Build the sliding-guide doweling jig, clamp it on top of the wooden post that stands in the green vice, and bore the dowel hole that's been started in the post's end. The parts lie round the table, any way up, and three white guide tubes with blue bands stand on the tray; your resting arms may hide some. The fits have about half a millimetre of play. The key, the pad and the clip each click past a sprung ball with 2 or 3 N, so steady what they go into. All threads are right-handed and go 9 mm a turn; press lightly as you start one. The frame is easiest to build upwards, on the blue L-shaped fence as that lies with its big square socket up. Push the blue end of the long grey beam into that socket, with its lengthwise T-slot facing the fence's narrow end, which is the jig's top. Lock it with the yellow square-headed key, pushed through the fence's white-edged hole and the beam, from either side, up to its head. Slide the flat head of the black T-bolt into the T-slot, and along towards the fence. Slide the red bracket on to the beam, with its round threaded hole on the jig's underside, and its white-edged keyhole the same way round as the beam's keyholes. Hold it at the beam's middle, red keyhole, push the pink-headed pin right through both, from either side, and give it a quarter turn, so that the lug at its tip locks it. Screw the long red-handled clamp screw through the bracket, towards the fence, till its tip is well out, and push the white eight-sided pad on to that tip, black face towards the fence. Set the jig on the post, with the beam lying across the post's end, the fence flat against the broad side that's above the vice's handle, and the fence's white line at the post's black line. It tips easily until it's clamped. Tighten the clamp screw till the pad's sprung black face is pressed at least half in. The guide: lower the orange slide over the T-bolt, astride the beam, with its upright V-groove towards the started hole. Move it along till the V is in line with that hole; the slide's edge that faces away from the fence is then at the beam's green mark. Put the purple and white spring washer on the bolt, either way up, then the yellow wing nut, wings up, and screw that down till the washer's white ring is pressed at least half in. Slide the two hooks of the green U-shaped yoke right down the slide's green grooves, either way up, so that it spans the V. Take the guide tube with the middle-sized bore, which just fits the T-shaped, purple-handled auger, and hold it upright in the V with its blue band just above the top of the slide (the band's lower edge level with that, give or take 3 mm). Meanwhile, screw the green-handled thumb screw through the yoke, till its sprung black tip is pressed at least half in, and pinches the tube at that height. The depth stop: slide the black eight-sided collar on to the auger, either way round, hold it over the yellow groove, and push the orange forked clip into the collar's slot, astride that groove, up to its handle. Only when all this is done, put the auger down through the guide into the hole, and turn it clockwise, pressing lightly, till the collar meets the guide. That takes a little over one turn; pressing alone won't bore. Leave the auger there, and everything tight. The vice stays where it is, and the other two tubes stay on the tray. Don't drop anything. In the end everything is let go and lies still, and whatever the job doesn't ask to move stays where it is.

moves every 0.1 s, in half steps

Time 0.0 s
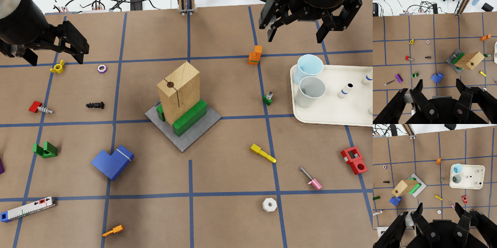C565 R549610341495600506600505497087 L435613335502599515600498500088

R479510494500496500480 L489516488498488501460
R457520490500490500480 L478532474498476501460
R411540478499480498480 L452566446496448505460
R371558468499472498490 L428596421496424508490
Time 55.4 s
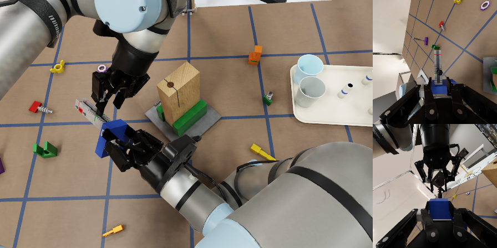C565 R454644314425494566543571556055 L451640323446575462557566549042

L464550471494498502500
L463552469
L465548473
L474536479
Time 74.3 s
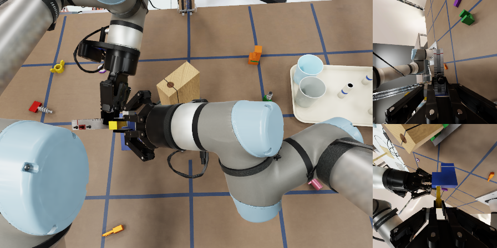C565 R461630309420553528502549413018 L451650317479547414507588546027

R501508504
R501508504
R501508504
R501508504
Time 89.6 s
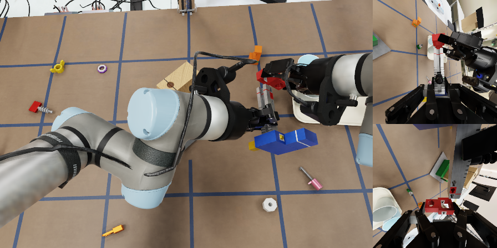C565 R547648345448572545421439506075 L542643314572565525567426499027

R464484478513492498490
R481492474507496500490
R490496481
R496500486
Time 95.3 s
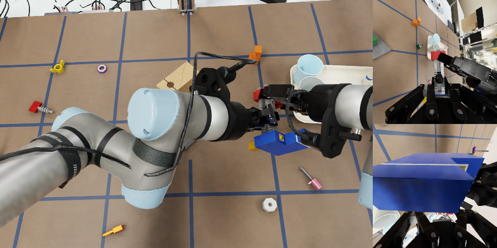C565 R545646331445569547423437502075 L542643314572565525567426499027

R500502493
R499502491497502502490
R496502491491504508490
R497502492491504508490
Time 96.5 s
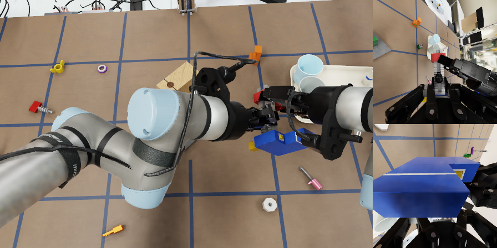C565 R544647329444569546424435506075 L542643314572565525567426499027

R500500500500500500513
R500500500500500500513
R500500500500500500513
R500500500500500500511
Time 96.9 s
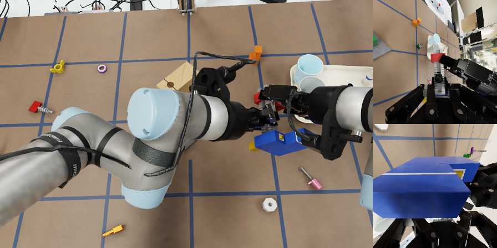C565 R544647329444569546424435506088 L542643314572565525567426499027

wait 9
R507492500
R513484501
R533460500
R552438502
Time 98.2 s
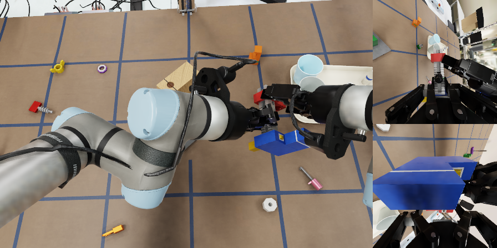C565 R546645329444569546424435506087 L542643314572565525567426499027

R562430500497506502500
R567428499491512504500
R574456492477530508460
R579486486463544513460
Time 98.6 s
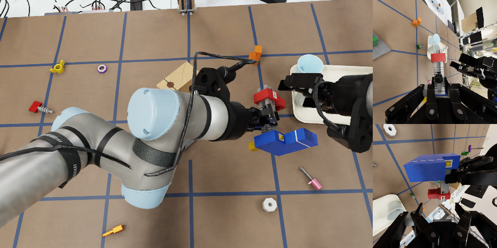C565 R554638329446570546426434513087 L542643314572565525567426499027

R590528476444568518460 L502500492
R598564471429588523490 L502498482
R606594461420608527461 L501496461502502499490
R610614453413622529476 L499494441
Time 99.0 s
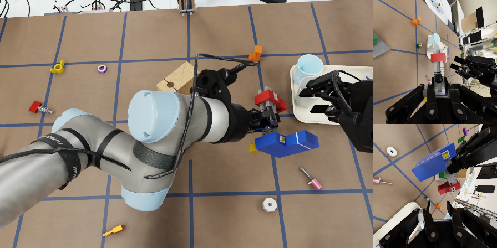C565 R566644326454578543443437553047 L543643312572565525567426498027

R607628436412634527486 L498492425503504498490
R601636424414642526486 L499490415
R585634403416648522500 L500490409503504498490
R572632388421652519500 L499490407
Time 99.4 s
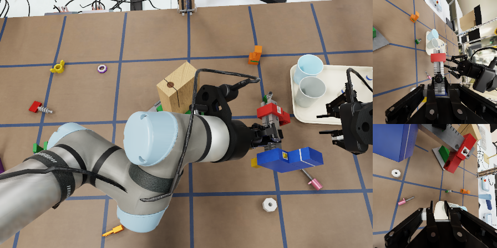C565 R578660317468588534493462592034 L543641303573564524566425496027

R559626372426654515500 L499490412503504498490
R548622363432656509500 L500492416
R540616368441650505500 L498494432
R531612376448642501500 L498494446502502499490
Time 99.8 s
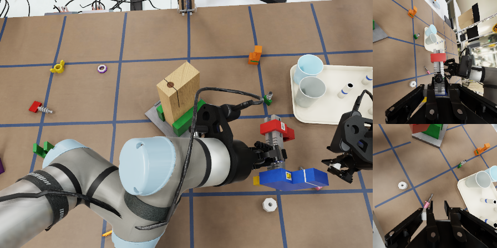C565 R584675302482596523553490584033 L543640293574563524566425495027

R522600406461608499500 L498496465
R513592433474574498500 L497498478
R507574460484544498500 L499500488
R502560477492524498500 L498500494
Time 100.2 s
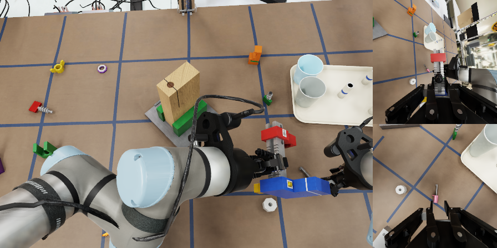C565 R587686293489598515580499560033 L543640290574563524566425494027

R499540488496512501500
R498526497
R499514498
R497508499
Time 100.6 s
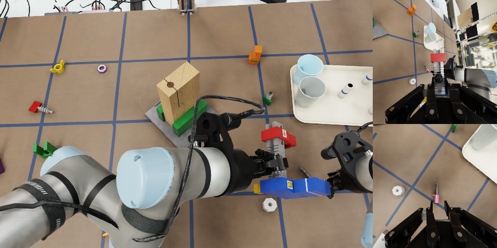C565 R587690292490598514582500557033 L543640289574563524566425494027

hold
hold
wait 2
R498514501
R496526501
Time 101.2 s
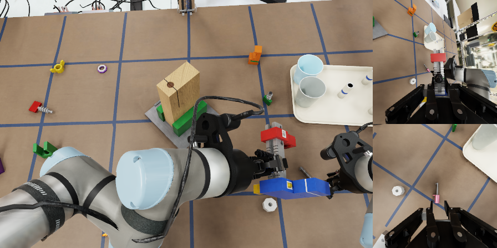C565 R587690292490598514583501557033 L542640289574563524566425494027

R494548502501500497500
R492566503
R494568502
R494562502
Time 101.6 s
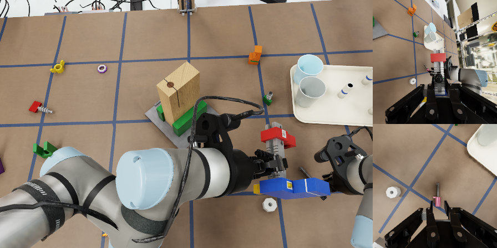C565 R586697292490599514583500556033 L542640289574563524566425494027

R496548501
R497534499
R498520501500500500467
R500512500500500500467
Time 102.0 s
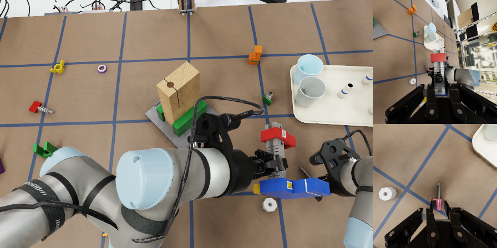C565 R585702292491599514583500556033 L542640289574563524566425494027

R500506500500500500467
hold
R500500500500500500481
R500500500500500500481
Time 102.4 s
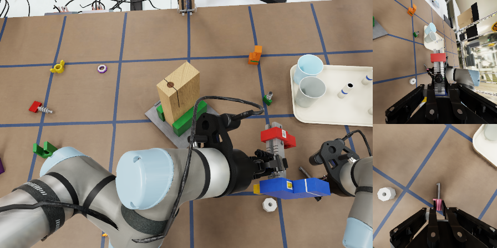C565 R585702292491598515583499556018 L542640289574563524566425494027

R499500498500500500481
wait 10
R500488500
R500476500
R500434500495502503490
R501394502494502506490
R492372503468514528490
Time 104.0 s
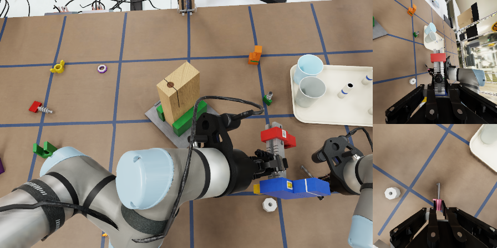C565 R585696292489599513583502556018 L543640289574563524566425494027

R482360502445522551490
R472356504423534568490
R461354507409540580490
R456352510399548584490
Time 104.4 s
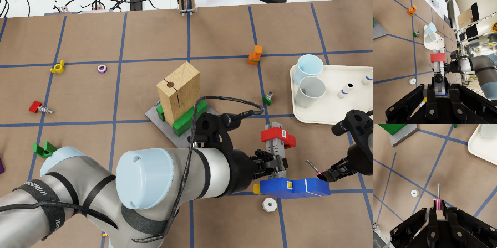C565 R582680293465593488584536541018 L543640289574563524566425494027

R452352515393552585490
R452352518389554583490
R452352522386556581490
R452354525382556579490
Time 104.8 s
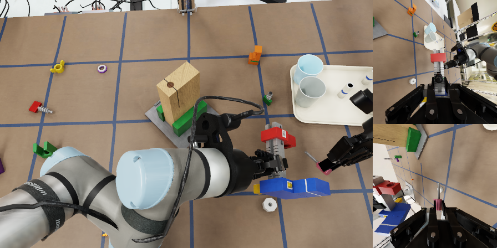C565 R575663294431563463568573498018 L543640289574563524566425494027

R453354527379556575490
R455354530376554573490
R456354532373552570490
R459356532370550567490
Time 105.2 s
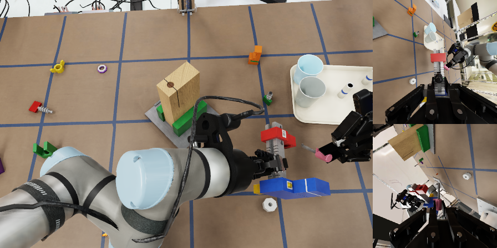C565 R569646296409517461537575445018 L543640289574563524566425494027

R460356534367548567490
R461360535367544564490
R461364535367540564490
R462382533379532556490
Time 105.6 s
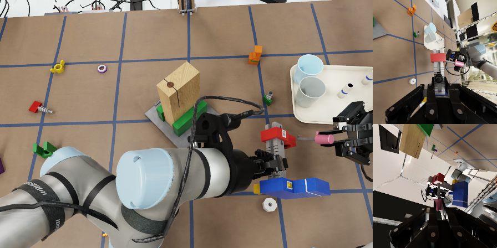C565 R563629300405474482507539408018 L543640289574563524566425494027

R463398532392526550490
R463436524423518536490
R463468520451510523490
R470492513473506513490
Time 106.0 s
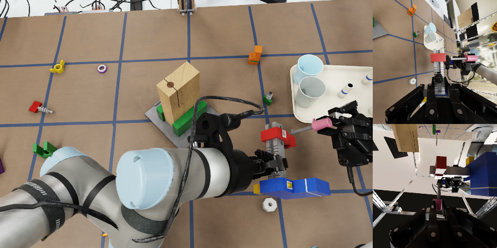C565 R559620303410456503495504400018 L543640289574563524566425494027

R474506508487502506490
R483508504495502503490
R489506502
R494502502
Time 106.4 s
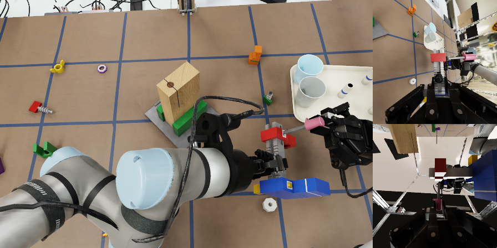C565 R556621303411454505494501400018 L543640289574563524566425494027

hold
hold
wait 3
R503502501501500497490
R504504499502500496490
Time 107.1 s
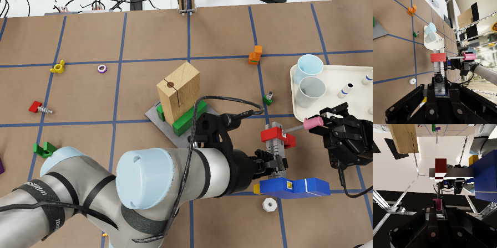C565 R556621303411454506493500400018 L543640289574563524566425494027

R509506499503498491490
R511508498507498488490
R511508498507498488490
R511508498507498488490
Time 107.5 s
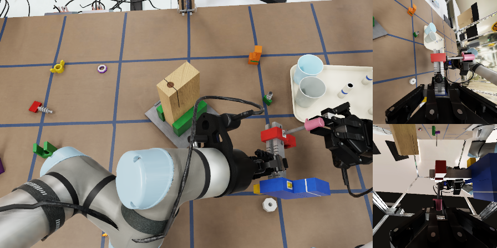C565 R557622303410457504494502400018 L543640289574563524566425494027

R506506498504500492490
R504502499504500495490
hold
hold
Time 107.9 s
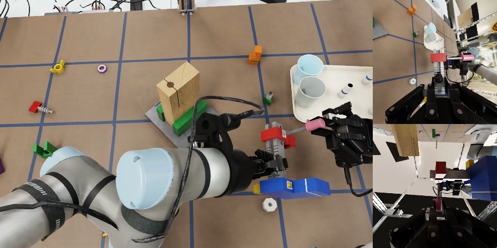C565 R557622303409460503495504400018 L543640289574563524566425494027

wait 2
R502502499
R500504500501500497490
R500504500
R497506499
R497506499
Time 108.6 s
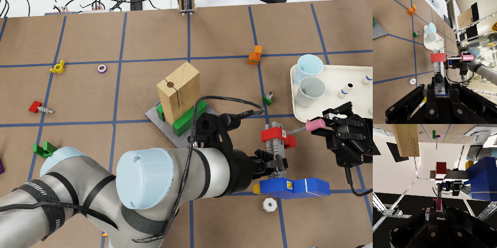C565 R557623303408461503495504400018 L543640289574563524566425494027

R496506501
R496506501
R494506499
R494506499
R493508500
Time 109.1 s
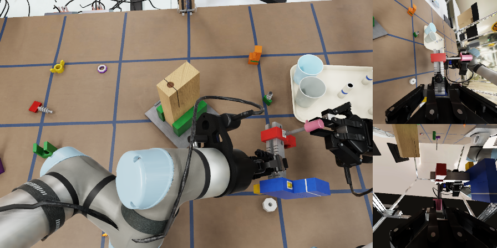C565 R557623303408461503494505400018 L543640289574563524566425494027

R493508500
R494508502
R494508502
R494508502
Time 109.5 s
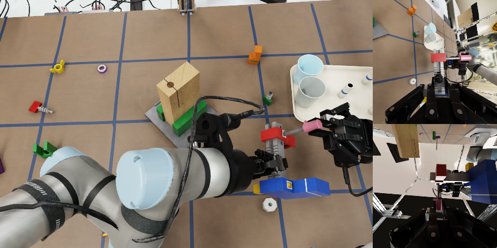C565 R556624303408461503495505400018 L542640289574563524566425494027

R494508502
R500500500
R500500500
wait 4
R501500502497498499490
hold
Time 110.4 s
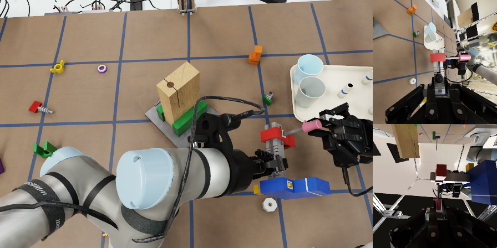C565 R556624303408461503495504400018 L543640289574563524566425494027

R501500502496498501490
R503500501
R501502502
hold
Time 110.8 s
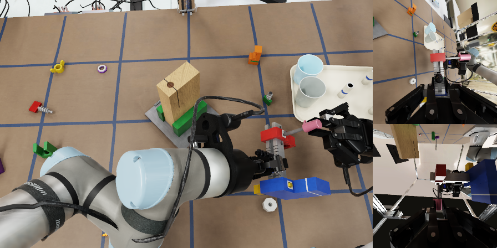C565 R556624304408461503495503400018 L543640289574563524566425494027

R501502502494502499490
R499504503493506500490
R498504501499498498490
R497504499507490500490
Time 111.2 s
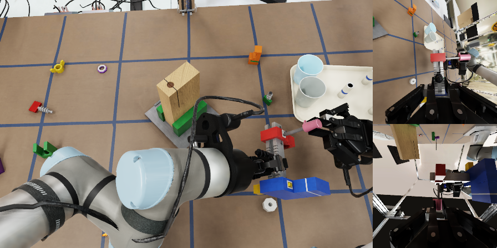C565 R556624304408461504495501400018 L542640289574563524566425494027

R497504499504492499490
R497504499502498499490
R497504499
R496506501
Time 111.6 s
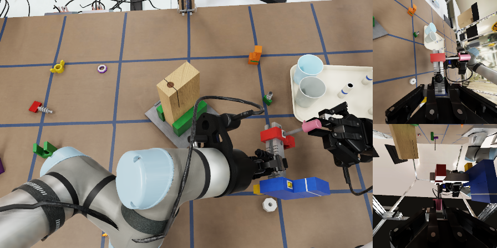C565 R556625304408461502497502400018 L542640289574563524566425494027

R496506501
R496506501
R494506499
R493508500
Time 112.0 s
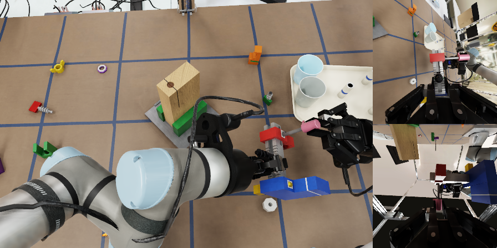C565 R556625304408461503496502400018 L542640289574563524566425494027

R493508500
R493508500
R493508500
R493510500
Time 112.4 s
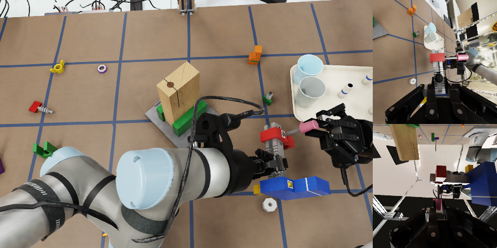C565 R555626304408462503496502400018 L543640289574563524566425494027

R493510500
R493510500
R496508501
R496506501
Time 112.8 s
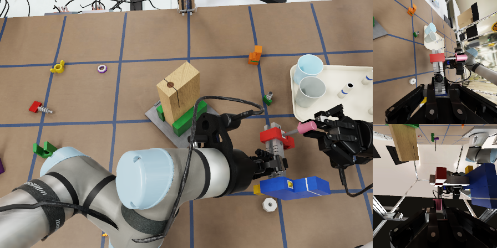C565 R555626304408461503496502400018 L543640289574563524566425494027

R497506502
R498504501
R498504501
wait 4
R497502499
hold
R497504499
R496504501
R496506501
R496506501501500497490
R494508502
R494510502501500494490
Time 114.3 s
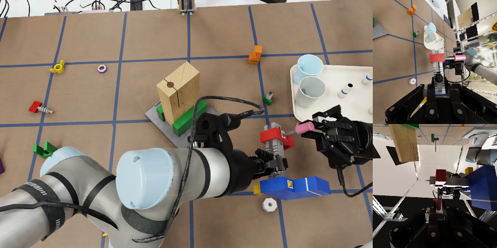C565 R554627304408462503496502400018 L543640289574563524566425494027

R493510500
R493508500
R493506500
R493506500
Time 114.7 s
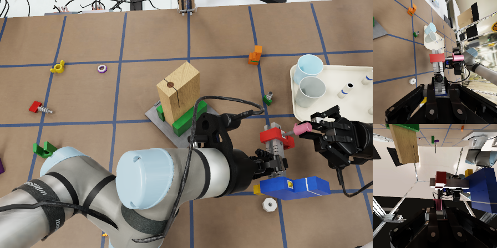C565 R553628304407463503496502400018 L543640289574563524566425494027

R493506500
R493506500
R494508499499500496490
R496508501500500493490
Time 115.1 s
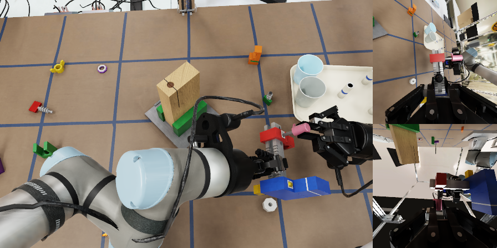C565 R553629304407464503496503400018 L543640289574563524566425494027

R496508501500500493490
R496508501500500493490
R496508501
R496508501
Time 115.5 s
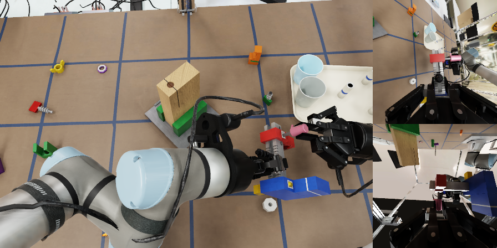C565 R552630304406467503496502400018 L543640289574563524566425494027

R496508501
R496506501500502500490
R494506502
R494506502
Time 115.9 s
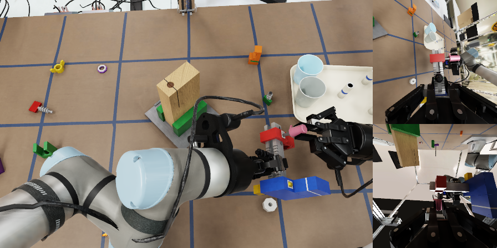C565 R552630304406467503496503400018 L542640289574563524566425494027

R494506502
R493508500
R493508500501500497490
R494510499499500496490
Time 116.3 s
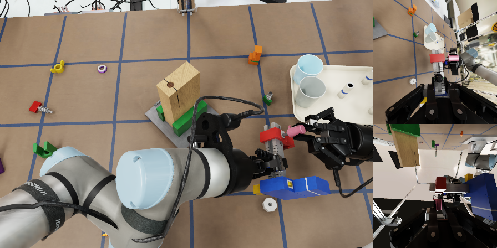C565 R551631304406467504495503400018 L542640289574563524566425494027

R494510499500500493490
R496508501500500493490
R496508501
R500500500500500500490
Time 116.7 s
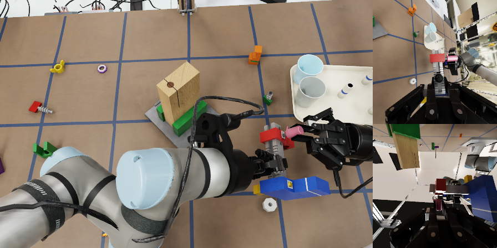C565 R550632304405469504496502400018 L542640289574563524566425494027

R500500500
hold
hold
hold
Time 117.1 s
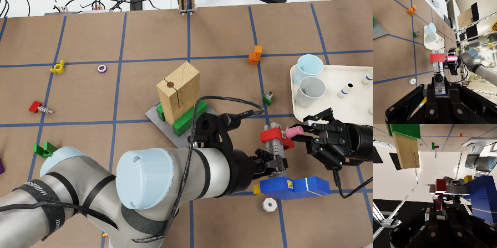C565 R550632304405469504495503400018 L543640289574563524566425494027

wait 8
R499502498
R497504499
R496504501
R494506499
R494506499
R494508499
R494508499
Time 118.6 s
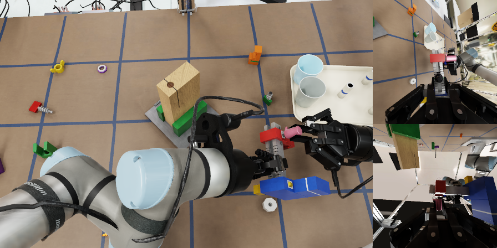C565 R550633304405469504495502400018 L542640289574563524566425494027

R494508499
R493508500
R496506501
R496506501
